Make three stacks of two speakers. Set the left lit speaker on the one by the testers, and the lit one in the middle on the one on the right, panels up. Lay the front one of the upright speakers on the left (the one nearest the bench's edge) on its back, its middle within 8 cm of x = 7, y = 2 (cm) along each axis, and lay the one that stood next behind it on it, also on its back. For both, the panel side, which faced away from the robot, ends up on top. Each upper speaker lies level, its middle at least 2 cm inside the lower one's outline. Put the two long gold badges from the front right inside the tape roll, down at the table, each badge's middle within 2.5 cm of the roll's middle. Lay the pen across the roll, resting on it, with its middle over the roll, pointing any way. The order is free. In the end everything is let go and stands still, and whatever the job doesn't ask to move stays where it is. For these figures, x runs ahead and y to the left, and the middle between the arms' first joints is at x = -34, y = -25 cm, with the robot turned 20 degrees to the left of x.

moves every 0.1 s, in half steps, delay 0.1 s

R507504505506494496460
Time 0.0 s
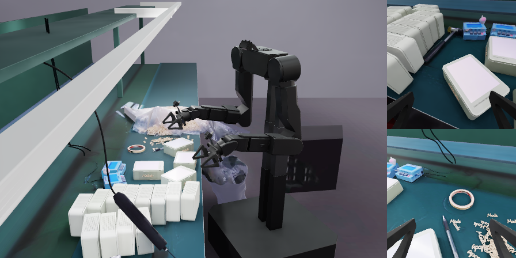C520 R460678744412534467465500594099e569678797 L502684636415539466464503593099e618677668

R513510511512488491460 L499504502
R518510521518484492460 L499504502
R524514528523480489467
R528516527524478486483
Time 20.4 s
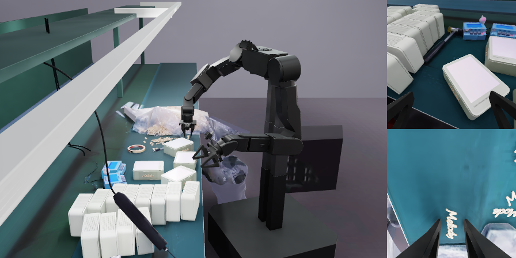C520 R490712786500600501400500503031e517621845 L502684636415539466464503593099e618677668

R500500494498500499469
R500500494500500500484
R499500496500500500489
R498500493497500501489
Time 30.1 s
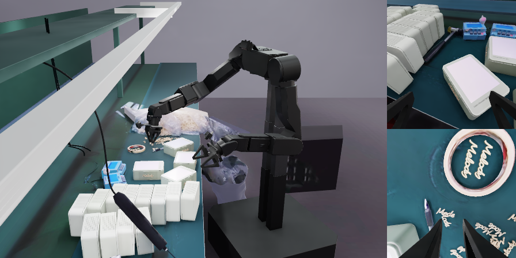C520 R442703743489598482443508582027e500639807 L502684636415539466464503593099e618677668

R542496513497490497500
R535500515499492497500
R538502514499492497500
R541506517499492497500
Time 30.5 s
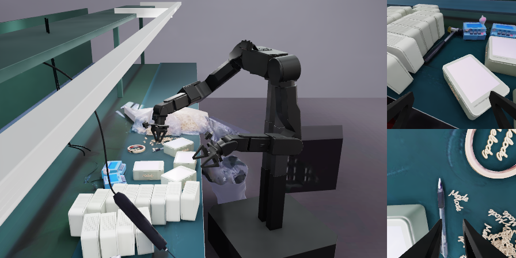C520 R450703743492597479437512577027e503640813 L502684636415539466464503593099e618677668

R534506517499494497500
R527502514499494497500
R519500513
R514504514
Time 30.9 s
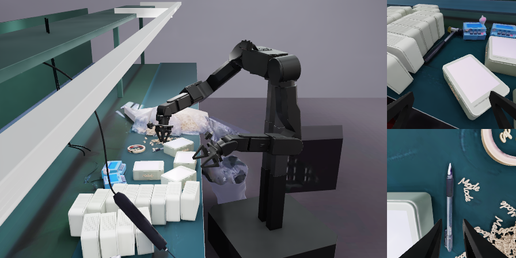C520 R456703744495597478434514573027e505641816 L502684636415539466464503593099e618677668

R516506514501498498500e500488517
R520508516e500488517
R516508521504496499500
R513502511
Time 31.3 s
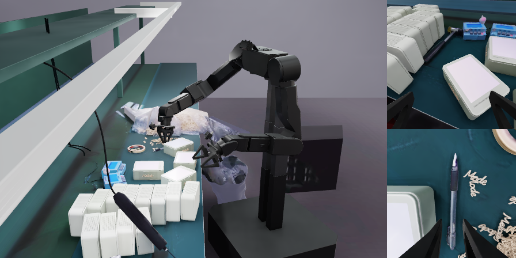C520 R459705745497597477433515573027e505640817 L502684636415539466464503593099e618677668

R511504510
R509502512
R507504515
R507504515
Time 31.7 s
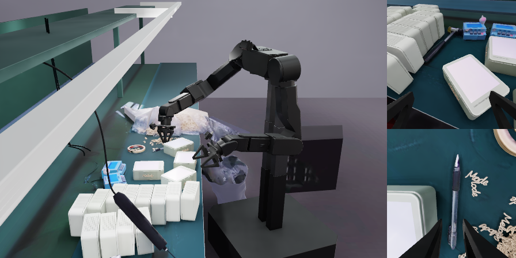C520 R459704744497597477432515572027e506640818 L502684636415539466464503593099e618677668

R507504515
R508504514
R505504510
R503502503
hold
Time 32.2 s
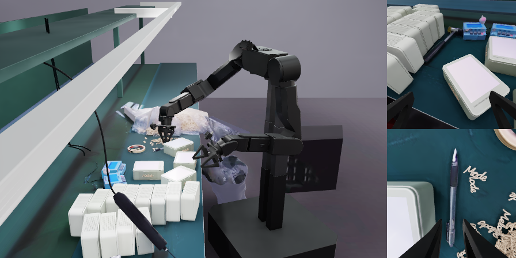C520 R460705746497597477432514572027e506639819 L502684636415539466464503593099e618677668

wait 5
R502506501
R504512501500504500500
R506512502
R504514499500504500500
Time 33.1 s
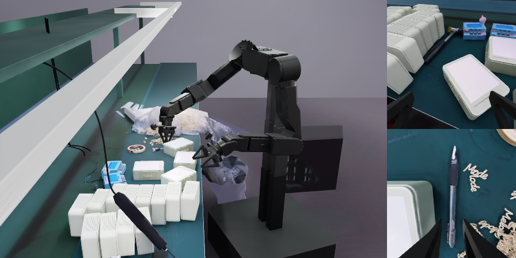C520 R461706746497597477433515573027e507640819 L502684636415539466464503593099e618677668

R503512499500506500500
R503512497
R503514492
R498514493
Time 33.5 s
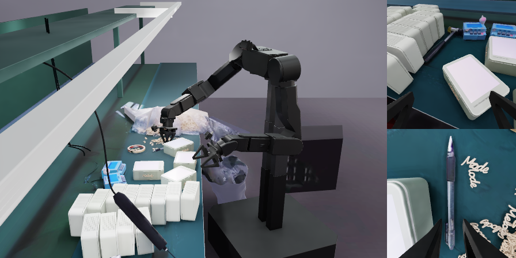C520 R461708747496597478435514575027e507641819 L502684636415539466464503593099e618677668

R500516494
R503518492
R504518489
R502516488
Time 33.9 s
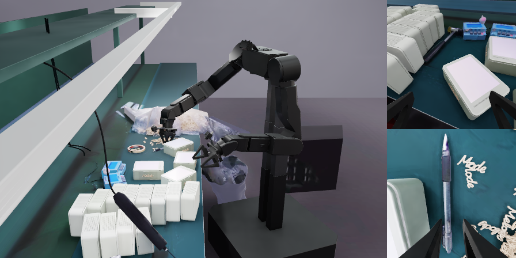C520 R461710748495598478436514575027e508641819 L502684636415539466464503593099e618677668

R502516488
R504516489
R505516487
R504516489
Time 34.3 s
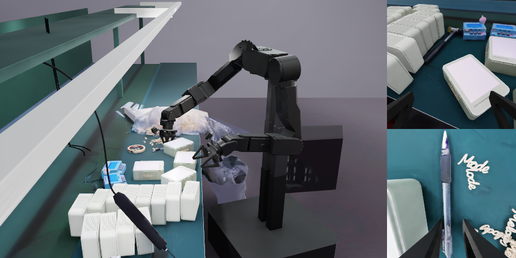C520 R461712748495598478436514575027e508642818 L502684636415539466464503593099e618677668

R500500500
hold
hold
R500502494
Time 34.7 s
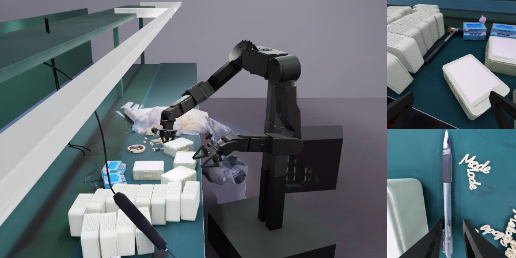C520 R461712748495598478435514575028e508642818 L502684636415539466464503593099e618677668

R500502494500500500473
R501504498500500500473
R498504499500500500487
R500504500500500500492
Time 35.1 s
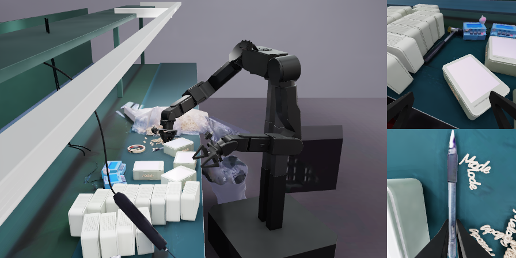C520 R461712748495598478435514575009e508642818 L502684636415539466464503593099e618677668

R500504500500502500492
R500504500500502500492
R501504498
R502504501
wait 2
R497486501
R493468502
R473454499503502503492
R454444492502502507492
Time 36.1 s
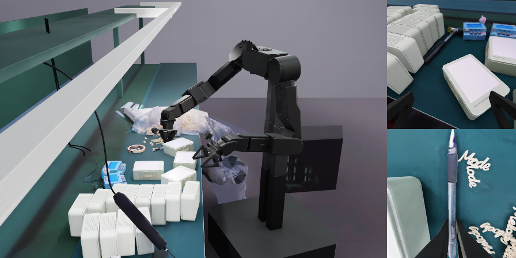C520 R462711748497598480436514576009e507641818 L502684636415539466464503593099e618677668

R428446482501506509492
R414460484503508510492
R432476482504508508492
R434482482504508506492
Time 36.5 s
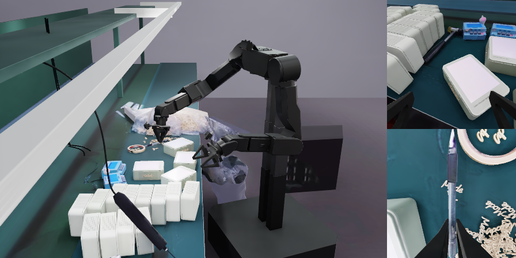C520 R450705747493598482440510579009e502639813 L502684636415539466464503593099e618677668

R428488482506508507492
R420486481506508507492
R430486481504506506492
R440490489504506506492
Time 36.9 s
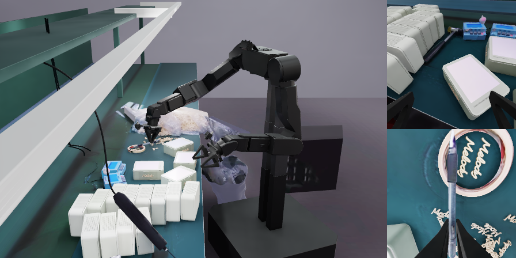C520 R438704744489599487444505583009e497637804 L502684636415539466464503593099e618677668

R450492492505506504492
R457488491503504503492
R466486489
R471486492501502504492
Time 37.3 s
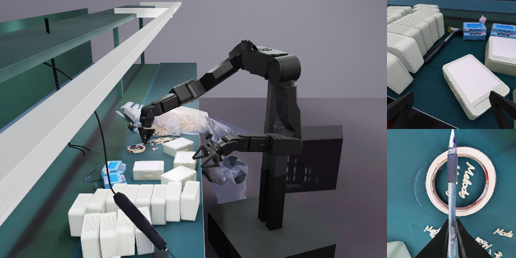C520 R430705742488599489447503585009e493634796 L502684636415539466464503593099e618677668

R475488493
R474486488502500505492
R474484488
R475482487501500504492
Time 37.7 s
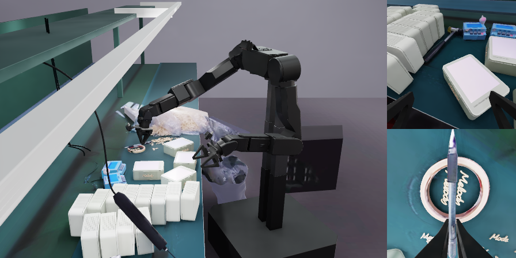C520 R427706742487599491449501586009e491633793 L502684636415539466464503593099e618677668

R474484490
R478484490
R484482492
R490482492
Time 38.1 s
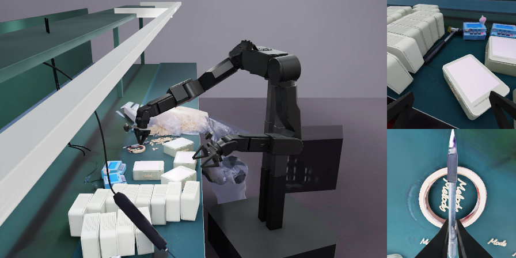C520 R424706742487599492450501586009e490632790 L502684636415539466464503593099e618677668

R490482492
R490482492
R490484492
R494488493
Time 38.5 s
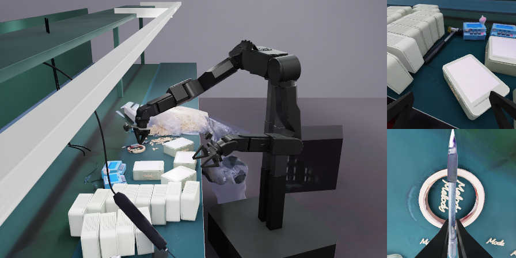C520 R424705742486599492450500586009e490631790 L502684636415539466464503593099e618677668

R497494497
hold
hold
hold
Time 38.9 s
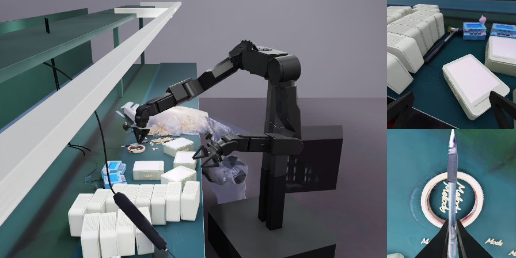C520 R423704741486599492449500586009e490631789 L502684636415539466464503593099e618677668

R500506500
R500512500
R502518501
R504520501
R506522502
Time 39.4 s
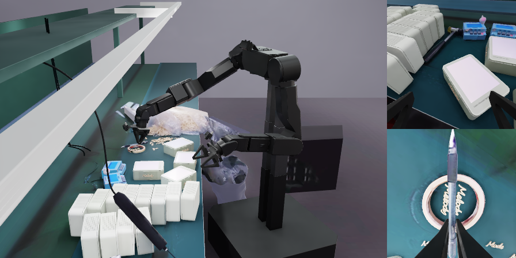C520 R423705740485598491448500586009e490631789 L502684636415539466464503593099e618677668

R505522504
R504522506
R505518504
R504512506
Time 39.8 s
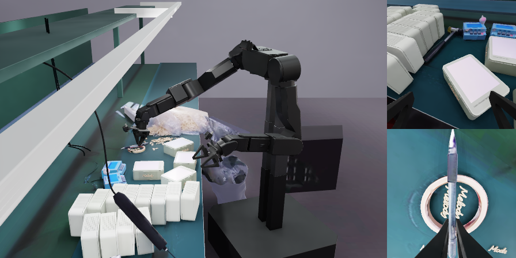C520 R423707740485598491448500586009e490631788 L502684636415539466464503593099e618677668

R505510504
R505508504
R505508504
R503506503
R504506501
R502504501
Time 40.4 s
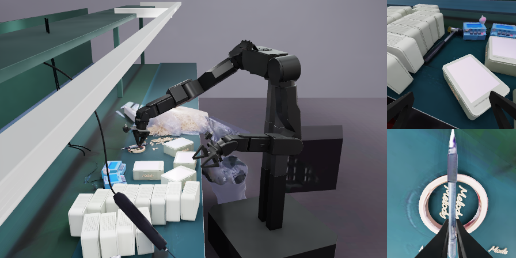C520 R423707740485598491449500586009e490632787 L502684636415539466464503593099e618677668

R503504499
hold
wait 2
R502502501500502500515
R502502501500502500515
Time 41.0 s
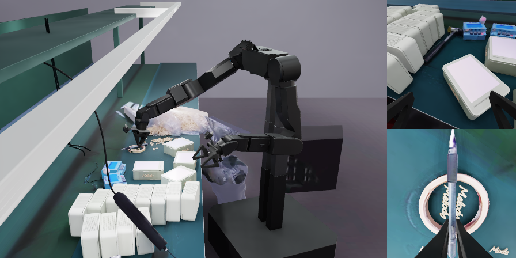C520 R423708740485599491449500586010e490632787 L502684636415539466464503593099e618677668

R501500498500500500513
hold
R497496497
R498496499
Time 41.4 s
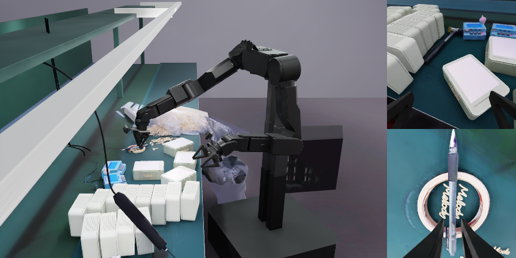C520 R423708741485599492449500586023e490632787 L502684636415539466464503593099e618677668

R498496499
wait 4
R499484502 L498502510503506497490
R499470502 L494502521507512492490
R505454493497500503500 L492502527509516488495
R508448501494504504500 L487496529507520488500
R531452492488506509477 L481488534506522489500
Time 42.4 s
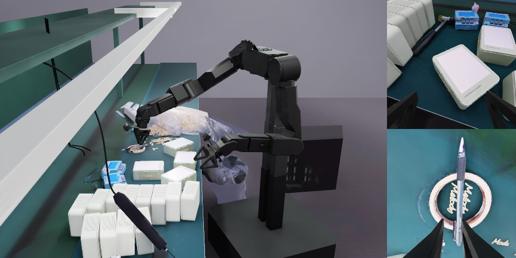C520 R424702738485598492450500586023e490632789 L502688641416549476472499596089e618677667

R555466478484508509477 L480486537508524490500
R551484476487500506491 L485488522504516495500
R549486471486502508500 L489488513502512494500
R551482476483512511500 L490494522505514491500
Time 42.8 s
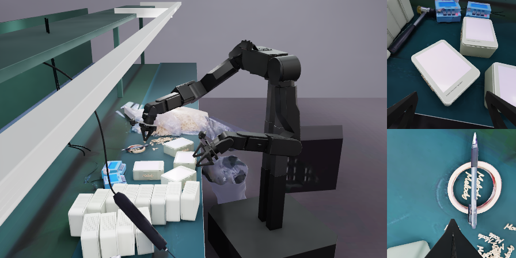C520 R433697734479597485455504589000e495637798 L500688647418557491485494599089e615677662

R568486472481508510500 L485492524505516493500
R573492469482508508500 L487494525507518492500
R567484469481510512500 L489498524506518489500
R567482467481510512500 L488498521504516489500
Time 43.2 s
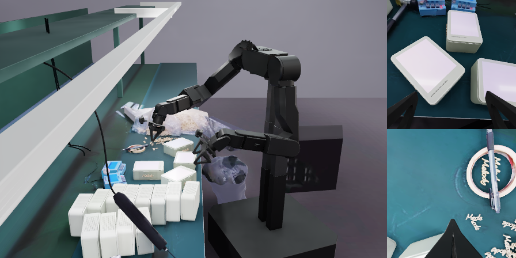C520 R444695729471593476463512592000e502645802 L499687654422562504496488599089e612676660

R573486465481508510500 L487502525508516490500
R571488462481508510500 L487504525508518490500
R574486455479508510500e557556489 L488506521507518488500
R579486452478508509500e562558482 L489504519505516487500
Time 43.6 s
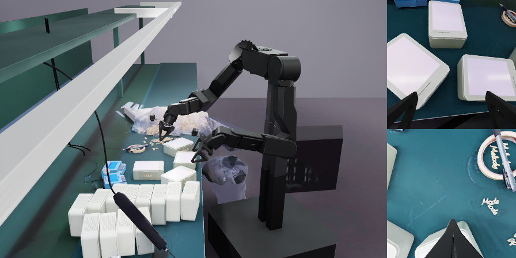C520 R456693725460587470471519594000e511653804 L497687660428567517507482598089e607676657

R579488454478510509500 L488504521506516489500
R575488459479510510500 L489504524506516489500
R573492458481508506500 L489508524507518488500
R575496459483508505500 L488504526509518488500
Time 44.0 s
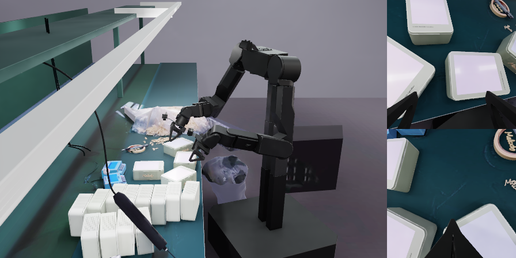C520 R469691717450579463477529593000e523663801 L496688666437571530516475595089e602675654

R563498468487506506500 L489506517505514487500
R559506468491500501500 L489506517504514489500
R547512477496500501500 L489504517505514491500e474486467
R537510480 L491504514505510493500e480484463
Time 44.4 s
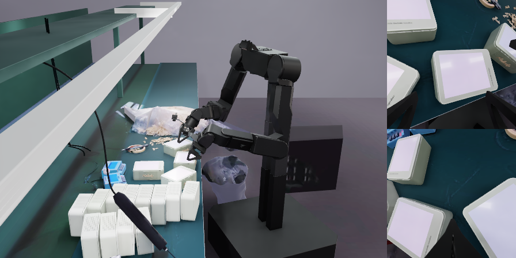C520 R479691712445574460480535591000e532669797 L494688672446574541525468591089e596674652

R534510483496500499500 L497506503498508493500
R526506488e525512490 L497504501499506496500
R522506491 L494502504501506496500
R519508490 L494502504501504496500e486484469
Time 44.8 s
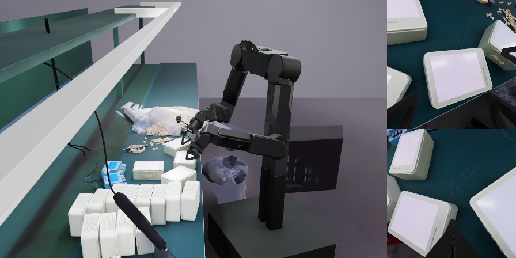C520 R484693710445573460481536591000e536672795 L494689674451575545528465589089e594672648

R517506489 L494502504501504496500e485482465
R518508492 L499504497498508495500
R520510492 L496502501501506496500
R518510492 L495502502
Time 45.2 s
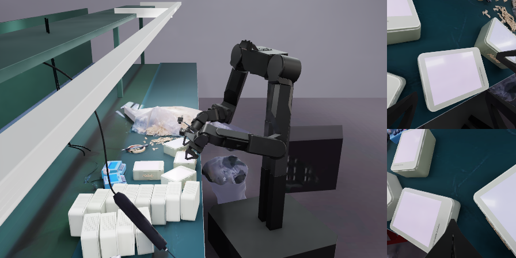C520 R486693708445573459481537591000e538672794 L493689676454575548530462588089e592670644

R513506494 Le491488478
R508504496 Le493488478
R507506498 L500500489
R507506498 L497498490
